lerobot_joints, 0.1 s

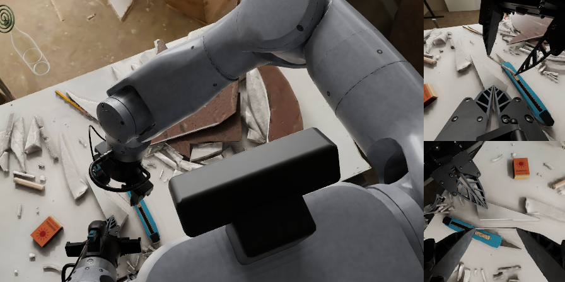R joints -8 -94 -40 -75 58 18 30, 276 159 44, -20 35 -91, 89 46 -2, 73. L joints 78 -16 3 -120 -54 -16 43, 225 194 23, 69 -22 -69, -30 -96 1, 0. Camera 6 55 905, 33 -13 -93, -36 -93 0
{"right_j1.pos": -7.8, "right_j2.pos": -93.9, "right_j3.pos": -39.6, "right_j4.pos": -75.3, "right_j5.pos": 58.2, "right_j6.pos": 18.3, "right_j7.pos": 29.6, "right_grip.pos": 93, "left_j1.pos": 77.9, "left_j2.pos": -16.3, "left_j3.pos": 2.5, "left_j4.pos": -119.9, "left_j5.pos": -53.6, "left_j6.pos": -16.5, "left_j7.pos": 43.0, "left_grip.pos": 0}

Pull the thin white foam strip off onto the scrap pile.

{"right_j1.pos": -7.3, "right_j2.pos": -93.4, "right_j3.pos": -39.3, "right_j4.pos": -75.8, "right_j5.pos": 58.5, "right_j6.pos": 18.6, "right_j7.pos": 29.7, "right_grip.pos": 89, "left_j1.pos": 77.9, "left_j2.pos": -16.3, "left_j3.pos": 2.6, "left_j4.pos": -119.6, "left_j5.pos": -54.1, "left_j6.pos": -15.9, "left_j7.pos": 43.0, "left_grip.pos": 0}
